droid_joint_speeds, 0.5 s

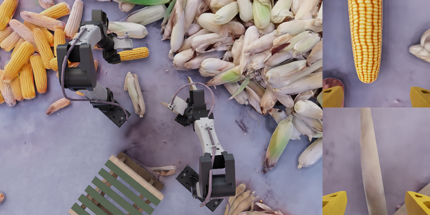R joints 45 105 54 -27 -16 -53, 203 4 101, -6 34 -94, 98 18 0, 58. L joints 42 95 47 -44 15 82, 209 404 116, 15 -21 -97, -63 -77 7, 64. Camera 78 4 1186, 7 8 -99, 66 -75 -1

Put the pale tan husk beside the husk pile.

[0.15, 0.38, 0.09, 0.30, 0.02, 0.07, 0.29, 0.00, -0.01, 0.00, 0.00, 0.00, 0.00, 0.32]
